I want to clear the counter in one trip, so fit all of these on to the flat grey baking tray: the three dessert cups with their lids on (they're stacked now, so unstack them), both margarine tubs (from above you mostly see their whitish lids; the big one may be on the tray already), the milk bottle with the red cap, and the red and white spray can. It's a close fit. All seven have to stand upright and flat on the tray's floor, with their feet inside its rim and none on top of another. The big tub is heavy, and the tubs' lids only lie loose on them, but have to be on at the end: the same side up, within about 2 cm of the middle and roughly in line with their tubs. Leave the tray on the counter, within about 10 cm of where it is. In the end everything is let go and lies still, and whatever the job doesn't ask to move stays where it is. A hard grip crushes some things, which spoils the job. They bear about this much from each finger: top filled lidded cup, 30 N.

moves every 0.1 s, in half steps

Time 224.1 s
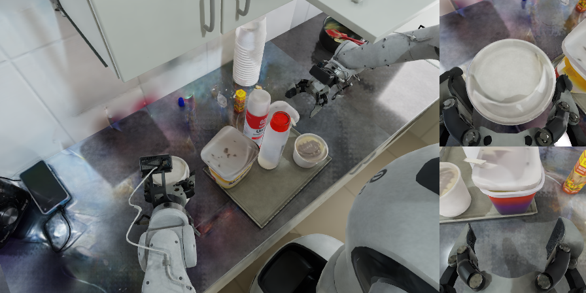C559 R562691404425537445440499580108e649614394 L467674336487548587599499515111e488630204

L498480504
L500488502
L500490504
L500490504
L500490504
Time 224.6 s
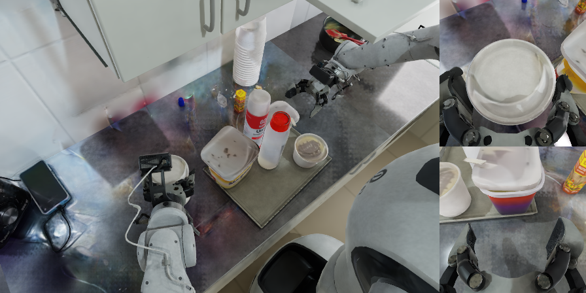C559 R562691404425537445440499580108e649614394 L466673336487548587599499515111e488630204

L500492504
L500494502
hold
hold
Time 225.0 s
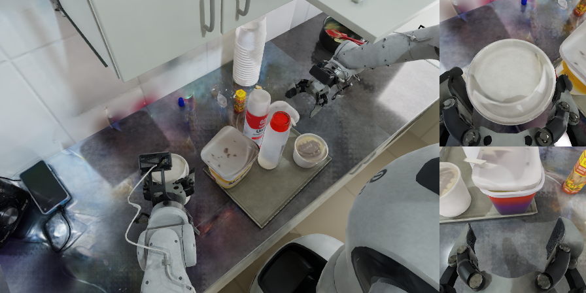C559 R562691404425537445440499580108e649614394 L467672337487547587599499515111e488629204

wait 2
L518476497500506500500
L538452493500512500500
L570442488500520502500
L593448483500524502500
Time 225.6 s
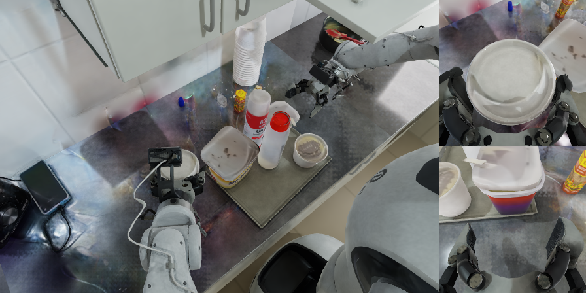C559 R562691404425537445440499580108e649614394 L474665335494547588600499507111e489625202

L609456482500526502500
L612462484500524502500
L616470486498522500500
L616474488498522500500
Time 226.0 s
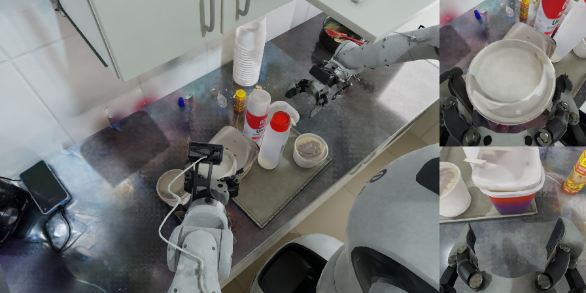C559 R562691404425537445440499580108e649614394 L500656332511547588599499488111e490619198

L616488492500524500500
L618502496500526500500
L614534502500528498500
L608554506500530498500
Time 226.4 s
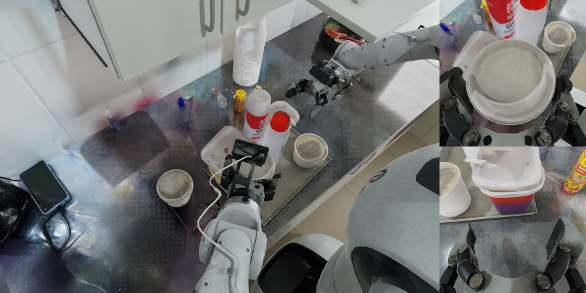C559 R562691404425537445440499580108e649614394 L523658332526547584595501470111e489625201

L598574511498522496500e505596538
L591580517498514496500e515604542
L587580523498492494500
L585574529498474496500
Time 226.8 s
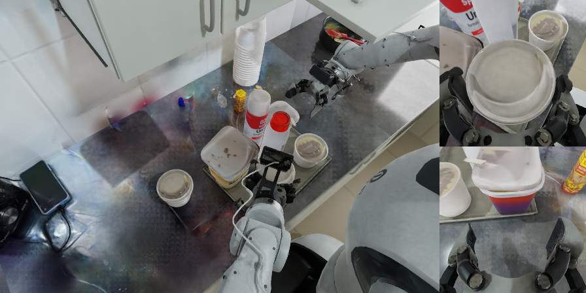C559 R562691404425537445440499580108e649614394 L538673337525547585595503470111e492645210

L587562525498470494500
L577556526498468492500
L555560522498480494500
L539564519498492494500
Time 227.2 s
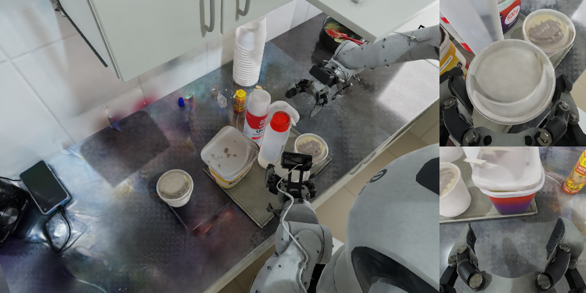C559 R562691404425537445440499580108e649614394 L549683342510546588599501488111e501662220

L517556515e532532507
L512544510e526522503
L506530506
L504520504
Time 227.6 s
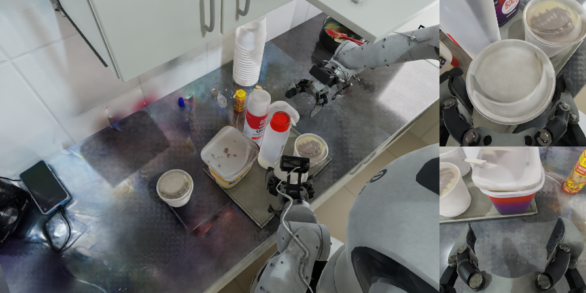C559 R562691404425537445440499580108e649614394 L550692345509547588600499490111e506666221

L506510502500500500514
L506504500500500500510
L506504498498500500508
L506506498
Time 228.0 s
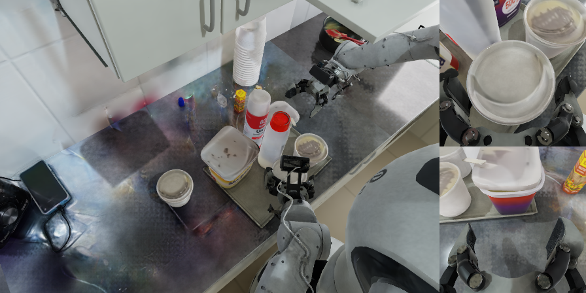C559 R562691404425537445440499580108e649614394 L550692346508547588600500491120e506667221

L506504498
L506504498
L504504498
L502504498
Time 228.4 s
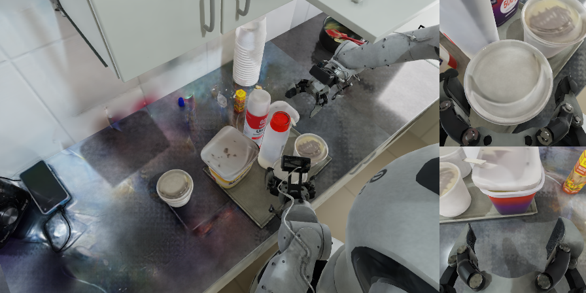C559 R562691404425537445440499580108e649614394 L551693346508547588600500490120e506667221

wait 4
L497498472
L494496446
L480496433
L466496429
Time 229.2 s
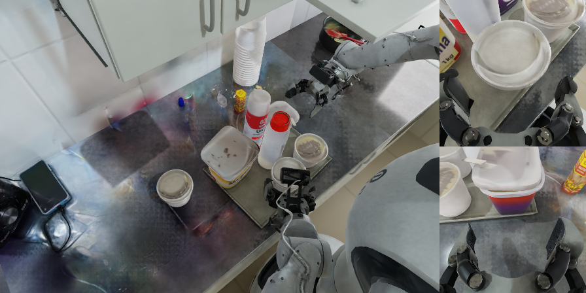C559 R562691404425537445440499580108e649614394 L549692337509547588600499490120e504661213

L426494436500498500500
L394492443500496500500
L372490452500494504500
L371490456500492504500e478390451
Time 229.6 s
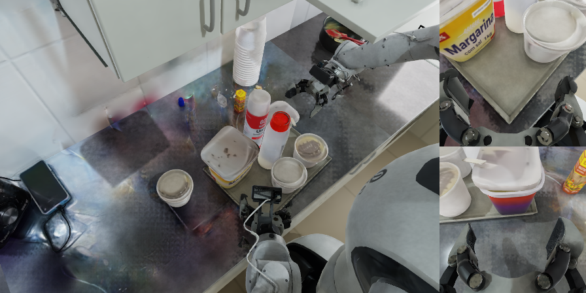C559 R562691404425537445440499580108e649614394 L528691324507547588600498493120e497638198

L367492462500490504500e487398462
L367494462500490504500
L367494464498490504500
L365496466498490504500
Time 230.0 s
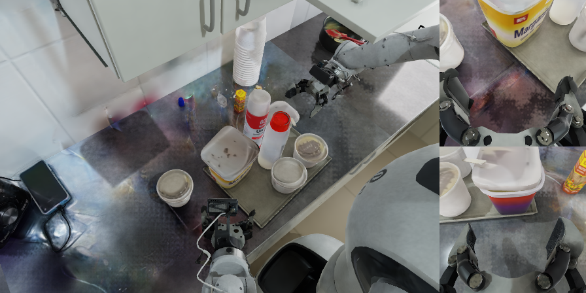C559 R562691404425537445440499580108e649614394 L502690316501547588600498500120e494619193

L367490468500490504500
L367490464500488504500
L381492474500488504500
L395496483498490504500
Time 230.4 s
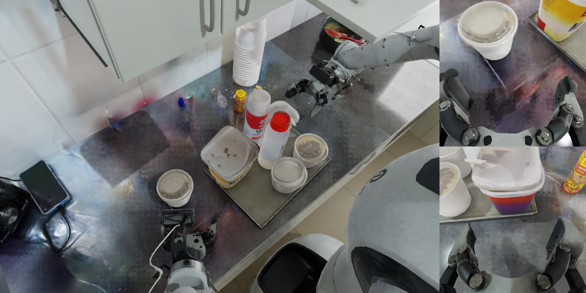C559 R562691404425537445440499580108e649614394 L478689310494547588600499507120e494611193

L430500510500494502500
L457506533
L483500529
L492494512
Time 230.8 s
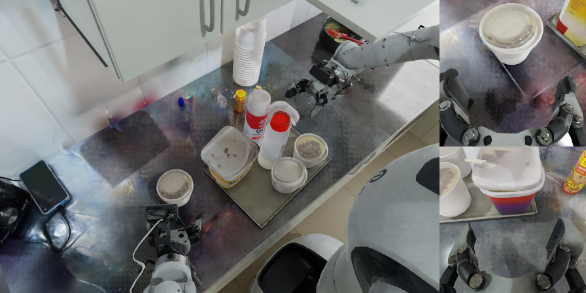C559 R562691404425537445440499580108e649614394 L470690314492547588600499510120e493617193

L498494504
L500496502
L498496502
L498496502
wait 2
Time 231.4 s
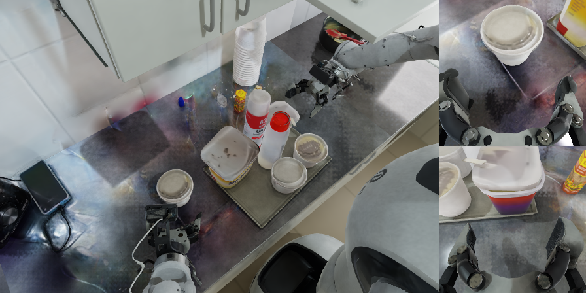C559 R562691404425537445440499580108e649614394 L470690314492547588600499509120e493617193

hold
L499506520
L497514538
L496516556
L492516566
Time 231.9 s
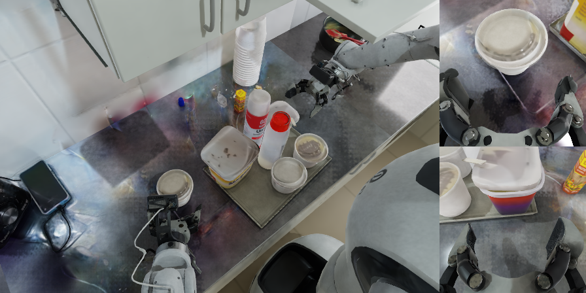C559 R562691404425537445440499580108e649614394 L469693322492547588600500509120e493629197

L492508564
L494504558
L496502550
L497500544
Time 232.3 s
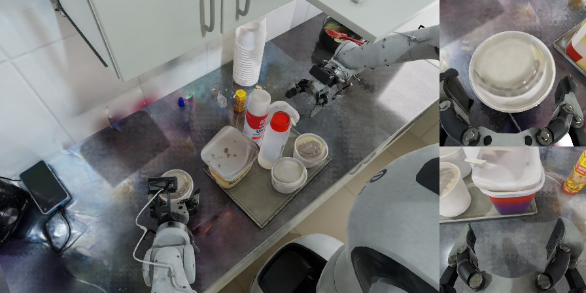C559 R562691404425537445440499580108e649614394 L468694333492547588600499510120e493640204

L499500522500500500494
L500500506500500500494
L500504500498500500487
L500504500498500500487
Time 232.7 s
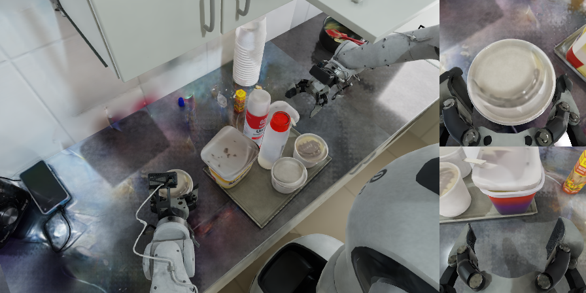C559 R562691404425537445440499580108e649614394 L468693336492547588600499509111e492642206

L500504500500500500489
L500504498500500500491
L500504498500500500494
L500504498500500500494
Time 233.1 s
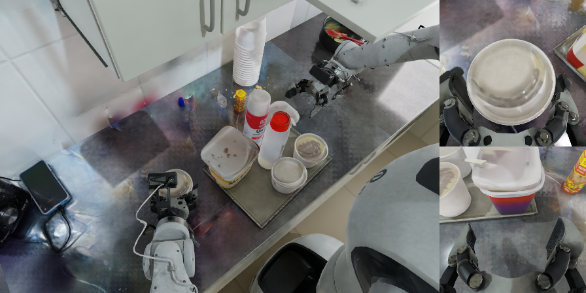C559 R562691404425537445440499580108e649614394 L468693336492546588600500509110e492642206

L500494498498500500504
L500486498
L500472500
L498460502
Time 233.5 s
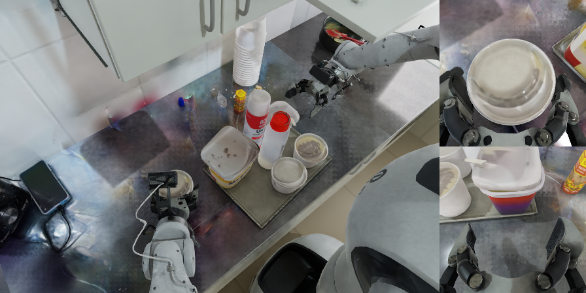C559 R562691404425537445440499580108e649614394 L468692335492549587600499510110e492641205

L496466504
L496480504
L498488504
L498488504
L498488504
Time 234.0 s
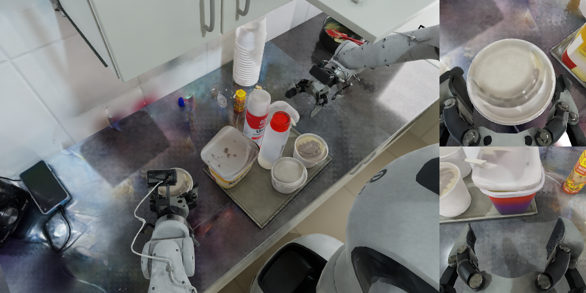C559 R562691404425537445440499580108e649614394 L468690335492548587600499509110e492640205

L498488504
L498492504
L498496502
hold
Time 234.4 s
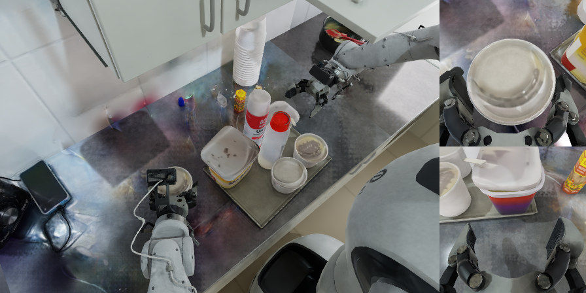C559 R562691404425537445440499580108e649614394 L468688335492547588600500509110e492639204

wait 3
L512484490
L525468479500504500500
L557472456500510500500
L578486437500512500500
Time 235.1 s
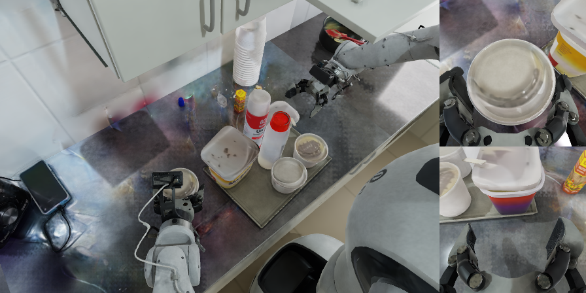C559 R562691404425537445440499580108e649614394 L473683331494546589600500507110e492632200

L598494435498514500500
L604492441496516500500
L612498448496520498500
L615510452498520498500
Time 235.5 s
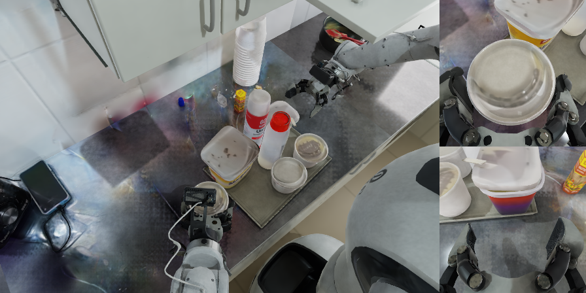C559 R562691404425537445440499580108e649614394 L495680319505546589600501494110e493614193

L617520466498520498500
L617528478496522498500
L604514509498512496500
L591502535
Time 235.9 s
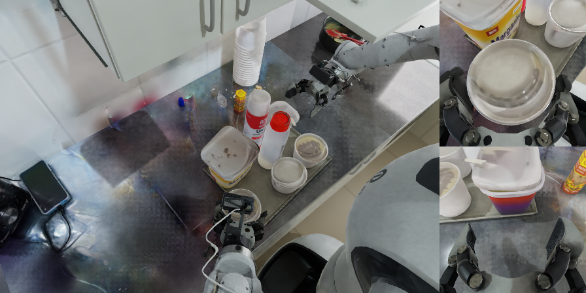C559 R562691404425537445440499580108e649614394 L514684316514548587599501484110e494615193

L576494558502496496500
L562492570502492498500
L544510553502494498500e531620527
L531528531504498496500e533582517
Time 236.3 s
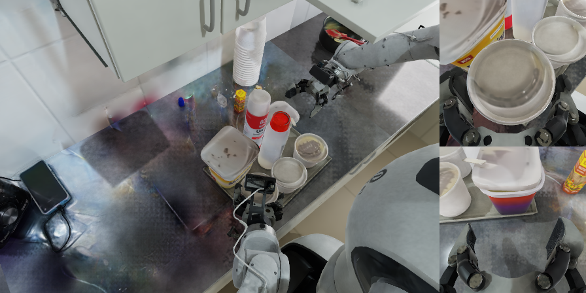C559 R562691404425537445440499580108e649614394 L526685329510547588599501488110e498641198

L512546510
L512546502
L510534498
L508524498
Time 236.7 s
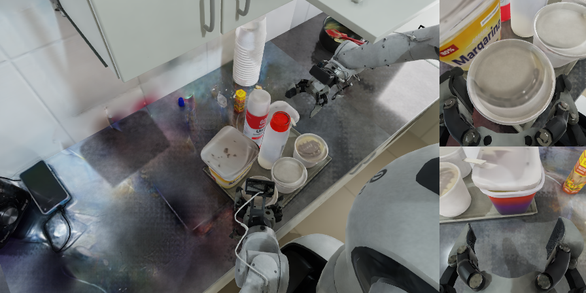C559 R562691404425537445440499580108e649614394 L527692329510547588599500489110e501647199

L506512498498500498514
L506506498498500498512
L506504498500500498508
L506504498
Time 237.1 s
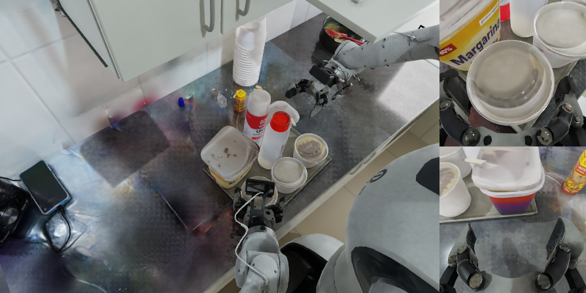C559 R562691404425537445440499580108e649614394 L528692330510546588599500489120e501647199

L504506496
L502504498
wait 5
L497498476
L494496452
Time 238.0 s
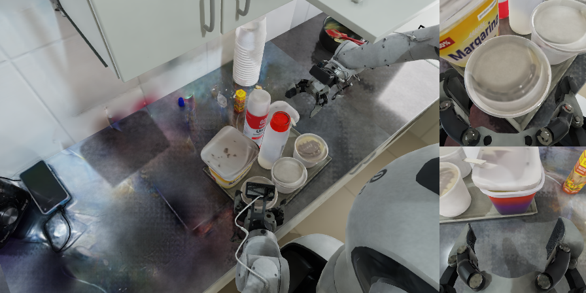C559 R562691404425537445440499580108e649614394 L528693328511546588599499489120e501645197

L492496432
L492496424
L494496428
L494496434
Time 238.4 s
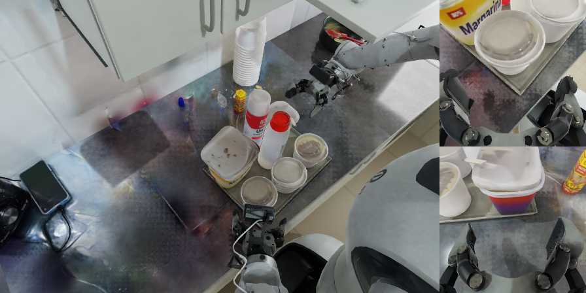C559 R562691404425537445440499580108e649614394 L526691313510546588599499489120e497625191

L499498462
L500504488
L502500500
hold
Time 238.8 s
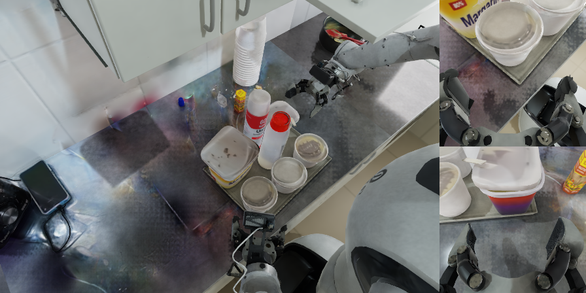C559 R562691404425537445440499580108e649614394 L526691309510547588599499489120e496619191

hold
hold
hold
hold
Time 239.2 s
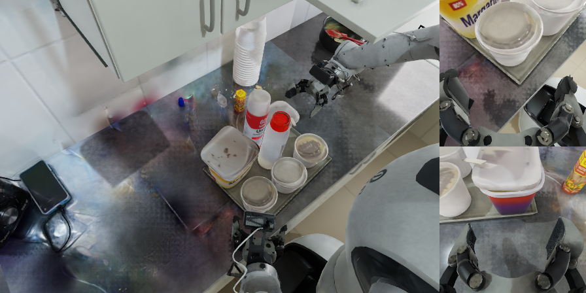C559 R562691404425537445440499580108e649614394 L526691309510547588599499489120e496619191

hold
hold
hold
hold
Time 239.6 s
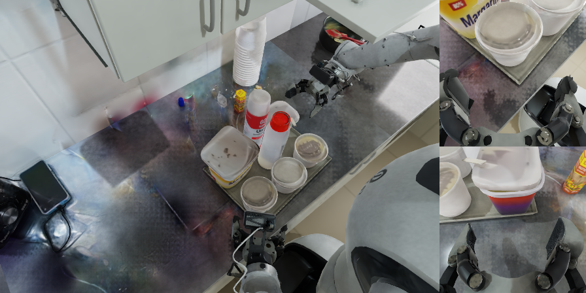C559 R562691404425537445440499580108e649614394 L526691309510547588599499489120e496619191

hold
hold
hold
